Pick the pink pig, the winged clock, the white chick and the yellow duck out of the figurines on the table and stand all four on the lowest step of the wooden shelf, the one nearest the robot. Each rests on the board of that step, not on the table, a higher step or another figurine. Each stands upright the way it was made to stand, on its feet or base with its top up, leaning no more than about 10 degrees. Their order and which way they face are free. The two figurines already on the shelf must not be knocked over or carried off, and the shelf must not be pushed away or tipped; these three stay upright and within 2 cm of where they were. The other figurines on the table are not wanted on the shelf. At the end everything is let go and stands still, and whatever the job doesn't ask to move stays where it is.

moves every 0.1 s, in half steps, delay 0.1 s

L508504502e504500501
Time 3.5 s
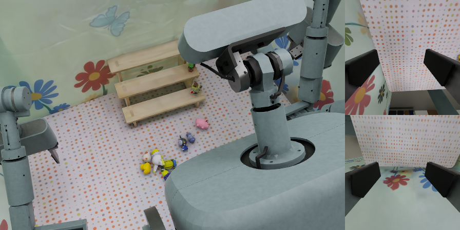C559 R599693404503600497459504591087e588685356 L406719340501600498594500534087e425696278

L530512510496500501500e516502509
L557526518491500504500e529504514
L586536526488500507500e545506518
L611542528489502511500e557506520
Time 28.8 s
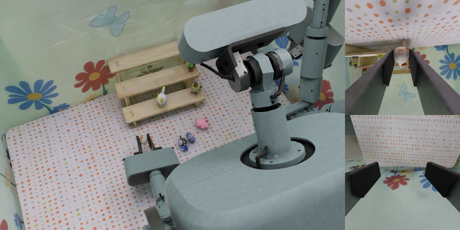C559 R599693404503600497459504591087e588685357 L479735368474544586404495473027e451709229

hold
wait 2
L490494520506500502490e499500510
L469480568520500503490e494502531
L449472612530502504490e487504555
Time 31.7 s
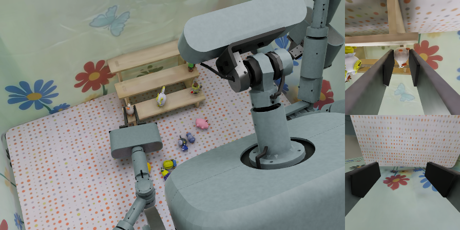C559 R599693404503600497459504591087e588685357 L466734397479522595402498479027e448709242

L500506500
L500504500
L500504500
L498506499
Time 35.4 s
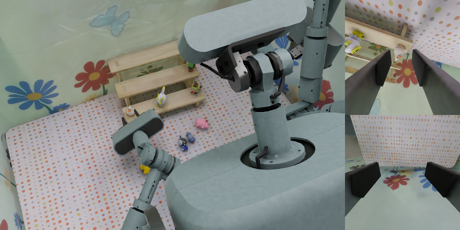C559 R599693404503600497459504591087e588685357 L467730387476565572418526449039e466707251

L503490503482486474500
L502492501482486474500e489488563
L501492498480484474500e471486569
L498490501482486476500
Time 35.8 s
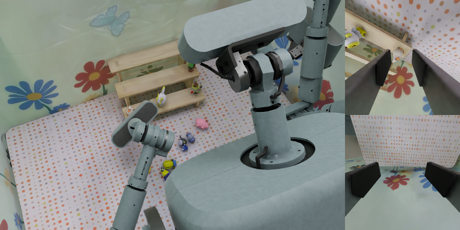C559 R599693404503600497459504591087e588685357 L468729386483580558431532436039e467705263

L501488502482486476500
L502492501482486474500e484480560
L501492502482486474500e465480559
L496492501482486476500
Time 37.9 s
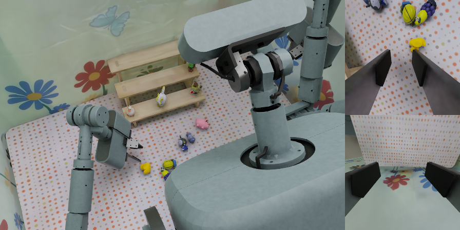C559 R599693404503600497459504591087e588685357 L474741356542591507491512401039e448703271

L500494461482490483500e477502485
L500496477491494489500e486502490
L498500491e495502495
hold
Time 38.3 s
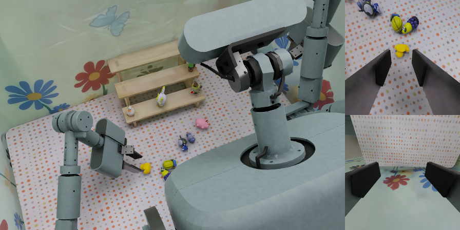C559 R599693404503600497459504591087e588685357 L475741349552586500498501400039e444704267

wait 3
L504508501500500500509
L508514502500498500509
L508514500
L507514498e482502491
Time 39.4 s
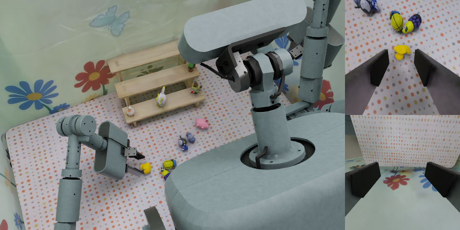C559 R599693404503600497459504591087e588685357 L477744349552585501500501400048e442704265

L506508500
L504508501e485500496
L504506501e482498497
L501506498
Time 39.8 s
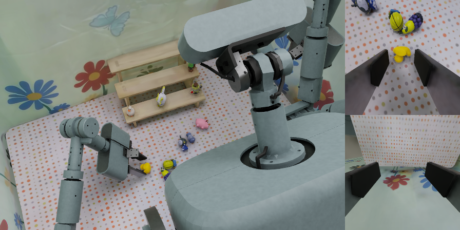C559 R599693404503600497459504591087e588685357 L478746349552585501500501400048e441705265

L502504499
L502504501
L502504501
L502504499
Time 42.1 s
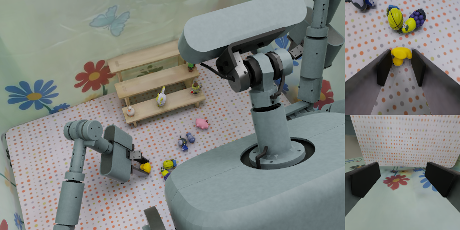C559 R599693404503600497459504591087e588685357 L480749349552585501500501400037e439705264

L500486500
L501476504
L502466509
L500474508504500507490
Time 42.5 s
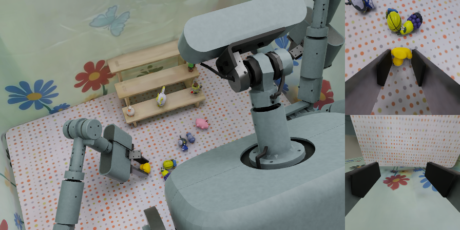C559 R599693404503600497459504591087e588685357 L480747348552585500500500400037e439704264

L498486506506500516490
L499490504508500525490
L499490504511500530490
L501492502512502530490e493500504
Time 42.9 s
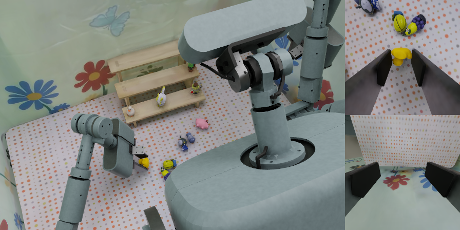C559 R599693404503600497459504591087e588685357 L479742350539592505500506400037e440704266

L501492504512504532490e492498508
L499492504512506532490
L500490506514508531490
L498490506514508531490
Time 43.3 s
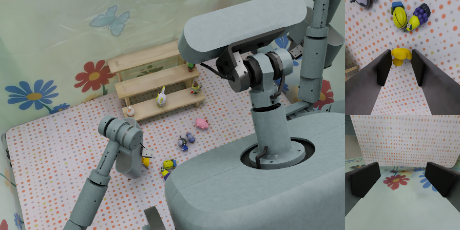C559 R599693404503600497459504591087e588685357 L479741351516598514495515401037e439704268

L498492506512508530490
L498492506512510530490
L500490506515512529490e523504498
L500490506515514529490e532508488
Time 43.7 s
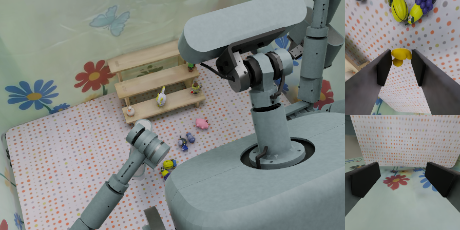C559 R599693404503600497459504591087e588685357 L478738353494597524484523404037e440703270

L501492504513512528490
L503492505513514528490
L500490506515516529490e521508483
L498490508515516527490e532514467
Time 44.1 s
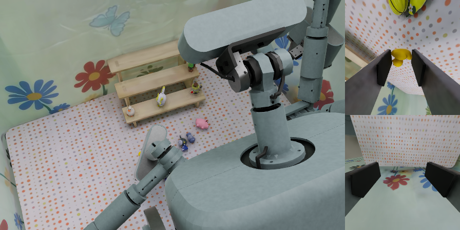C559 R599693404503600497459504591087e588685357 L478736354476590536468528409037e443704269

L501494502512516524490
L501492504512518526490
L501492504514518526490e553516434
L502498499506508514490e535510456
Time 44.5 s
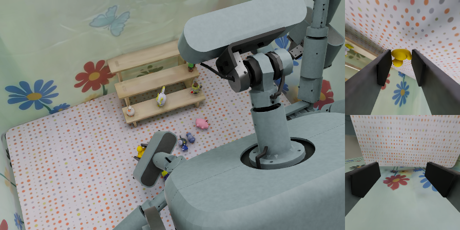C559 R599693404503600497459504591087e588685357 L478733356465579550450530419037e449707261

L504506493
hold
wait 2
L496500515503502505490e499500502
L487496555512506516490e504498509
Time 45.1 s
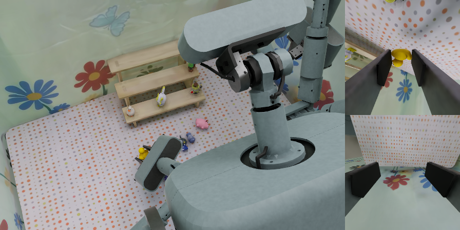C559 R599693404503600497459504591087e588685357 L478734356462577552447528420037e454708256

L478490598523512531490e507496519
L478484627525522544490e510494525
L487484633523528552490e511492530
L501490625521532553490e511492530
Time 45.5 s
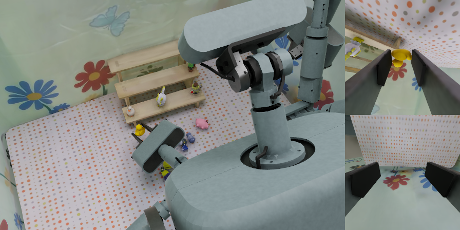C559 R599693404503600497459504591087e588685357 L475731379453555569430525433037e455707260

L517500606513534551490e510492525
L521510576505528541490e509494521
L515510543502518523490e505496514
L504504516502506509490e503498505
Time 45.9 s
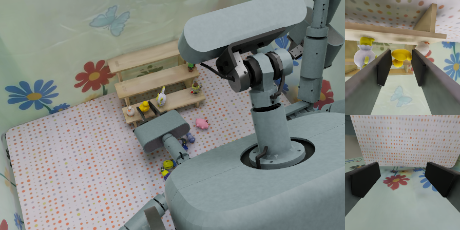C559 R599693404503600497459504591087e588685357 L479732399457533584412503453037e457706265

hold
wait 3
L500502500
L500504500
L500504500
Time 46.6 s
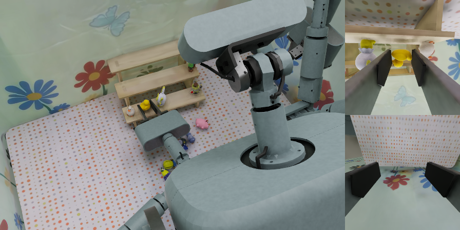C559 R599693404503600497459504591087e588685357 L479732400457531585411501455037e458706265

L499504502e521502485
L499504502e526502482
L501508498502498499490
L500506500
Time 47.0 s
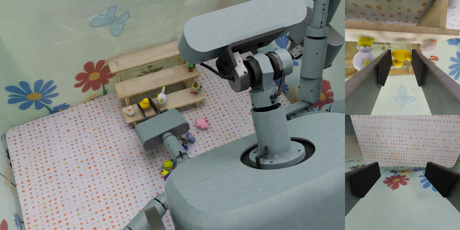C559 R599693404503600497459504591087e588685357 L479732401457530585411502455037e460706264

L499506502
L499504502
L500504500
L500506500502500499490e509502490
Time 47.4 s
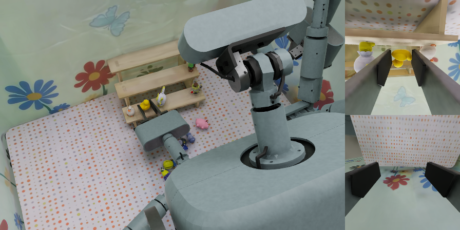C559 R599693404503600497459504591087e588685357 L479733401457530585411502454037e461706264

L499506502e509502490
L500506500
L500504500
L500504500
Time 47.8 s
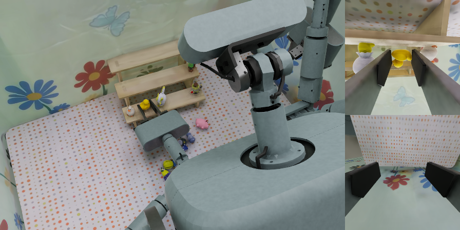C559 R599693404503600497459504591087e588685357 L479734402457529586411503455037e462706263

L500506500
L500506500
L500504500
L500504500
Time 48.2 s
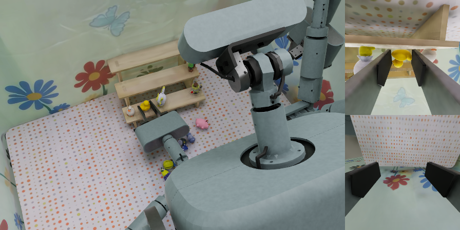C559 R599693404503600497459504591087e588685357 L479735401457529586411503455037e462706263

L500506500
L500506500
L500500500
hold
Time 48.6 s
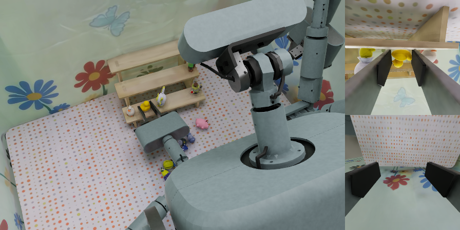C559 R599693404503600497459504591087e588685357 L479736401457528586411503455037e462706263

hold
hold
L500502500500500500514
L500502500500500500510
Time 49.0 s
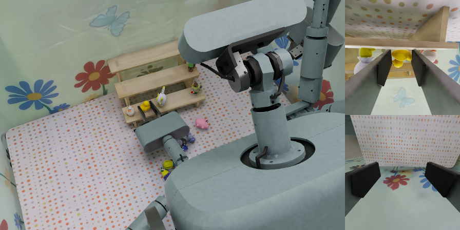C559 R599693404503600497459504591087e588685357 L479736402457528586411503455041e462706263

hold
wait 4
L501496498
L503490497
L505486489
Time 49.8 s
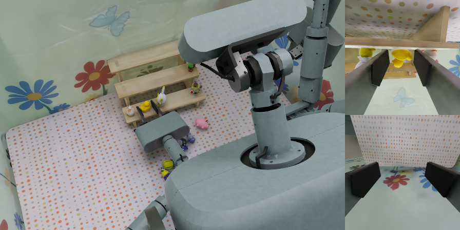C559 R599693404503600497459504591087e588685357 L479735402457528586411503455047e462706263

L509478482
L509472475
L506470471
L480460468497494495500
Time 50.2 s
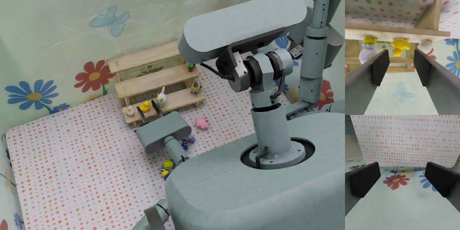C559 R599693404503600497459504591087e588685357 L480730397457528586411504454047e463707259

L454448465497490489500
L442444463496482482500e522502466
L433448463494476478500e534498482
L435446466491476473500
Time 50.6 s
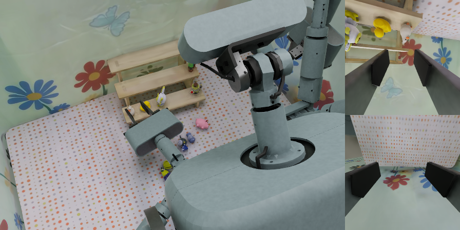C559 R599693404503600497459504591087e588685357 L470719389451536580417510445047e465707253

L434444468490476475500
L436442468490478475500e503494534
L436446468489478472500e486494550
L464464486495488486500
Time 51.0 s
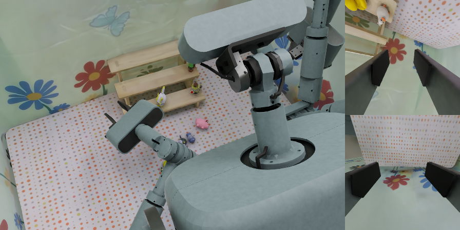C559 R599693404503600497459504591087e588685357 L455709381447554566432520429047e470706255

L496486501
hold
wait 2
R494500507502498501500e502500501
R479502525507490498500e507502504
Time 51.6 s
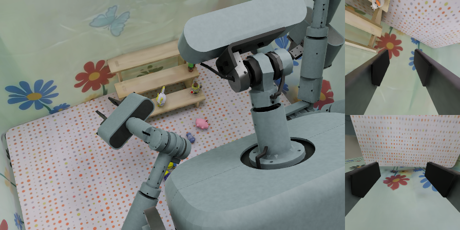C559 R599693404503600497458503591087e589685357 L452704381446555564435522427047e469706260

R456504548511482497500e512504508
R431506562515474498500e518504511
R405512561517468498500e524506513
R379524548515464498500e527508514
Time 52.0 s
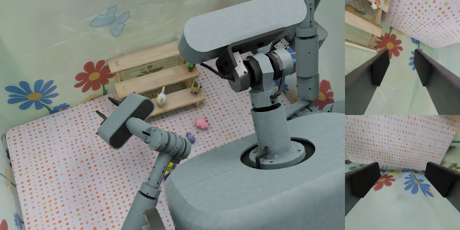C559 R586693416503600509445495583087e591685359 L452704381446555564435522427047e469706260

R358540526510460501500e527508514
R352556495503462503500e527506514
R355572463496464501500e527506514
R368586435489468501500e526506511
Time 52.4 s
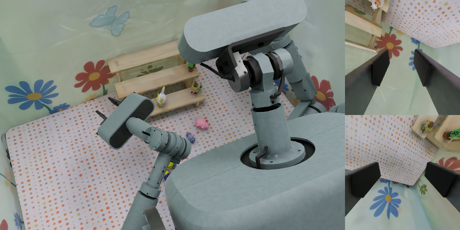C559 R555703419497599515424489564087e597687361 L452704381446555564435522427047e469706260

R393592413485472500500e525506509
R420590406484478500500e523506506
R446580411482484497500e517504505
R468562429486490496500e511502505
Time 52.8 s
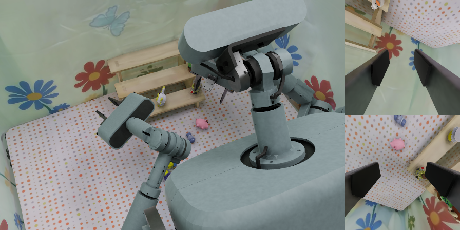C559 R532722400495600502413494549087e602688363 L452704381446555564435522427047e469706260

R484536458492496498500e508502502
R498514485e502500501
hold
hold
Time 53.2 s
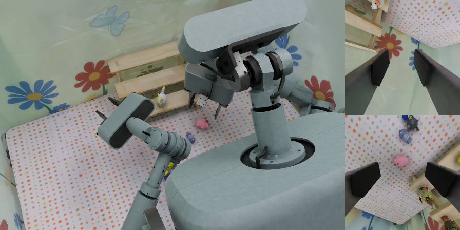C559 R529729392496600497411498546087e604688363 L452704381446555564435522427047e469706260

hold
hold
R502512501498500499476
R501522502498502499476
R503524503498502499492
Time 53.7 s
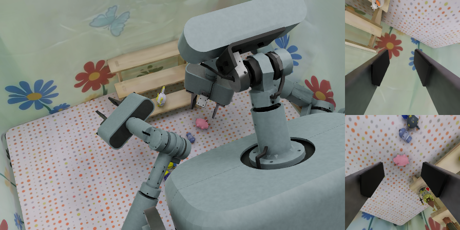C559 R529731392496600496411498546069e604689363 L452704381446555564435522427047e469706260

R504524501
R504526501
R504524501499502498500e512498508
R502522501e512498509
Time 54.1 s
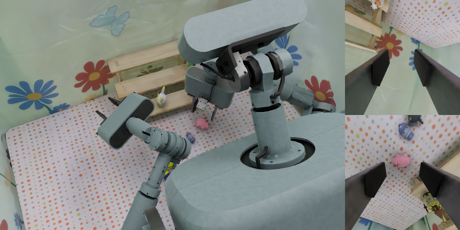C559 R530736393497600495412499548064e606690363 L452704381446555564435522427047e469706260

R502524499
R501520498
R501518498
R501516498
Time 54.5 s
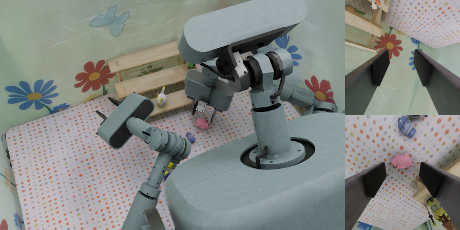C559 R530741393497600495412500548064e607690363 L452704381446555564435522427047e469706260

R500514500
R500514500
R500512500
R501512498
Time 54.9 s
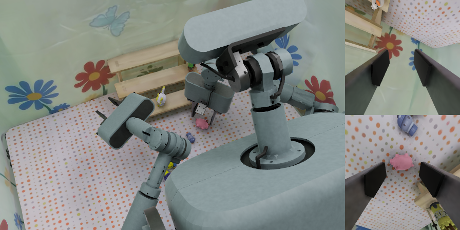C559 R529744393497600495413500549064e608690363 L452704381446555564435522427047e469706260

R501510498
R500510500e509498506
R500508500e509498506
R502506501
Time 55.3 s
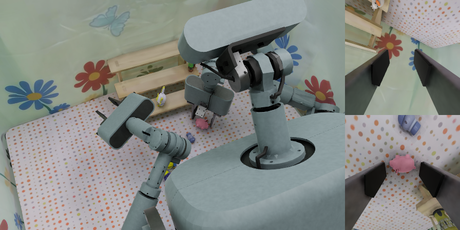C559 R530747392497600494412500548064e609691362 L452704381446555564435522427047e469706260

R500506500
R500506500
R500506500
R500506500
